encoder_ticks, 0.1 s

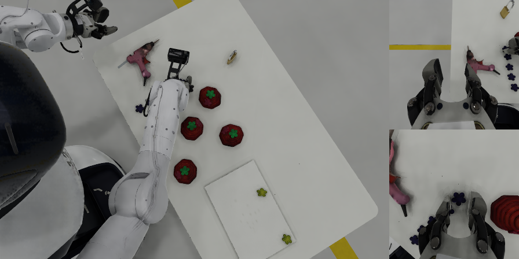R joints -29 -110 28 -29 -58 3 42, 470 183 15, 35 37 -86, 73 -68 0, 39. L joints 127 -30 -104 -117 29 15 -6, 356 434 152, 82 2 -58, 2 -100 0, 55. Camera 306 -177 1107, 10 17 -98, 86 -52 0
1718,796,2365,1716,1383,2078,2523,39,3488,1704,862,720,2382,2215,1975,55

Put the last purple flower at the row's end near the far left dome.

1719,797,2365,1714,1383,2080,2523,39,3488,1704,862,720,2382,2215,1975,56
